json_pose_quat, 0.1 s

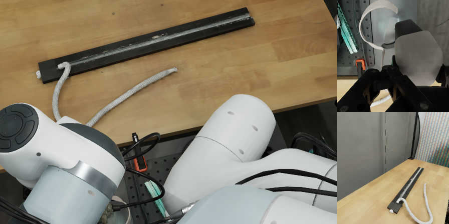R 27 277 243, -1 -1 -100, -1 100 -1, 50. Camera -219 135 1057, 43 -9 -90, -20 -98 0
{"arm": {"position": [0.027, 0.277, 0.243], "rotation": [0.003, 0.003, -1.000, 0.006], "gripper": 0.050}}

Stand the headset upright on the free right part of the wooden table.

{"arm": {"position": [0.111, 0.272, 0.280], "rotation": [-0.004, 0.005, -1.000, 0.004], "gripper": 0.010}}
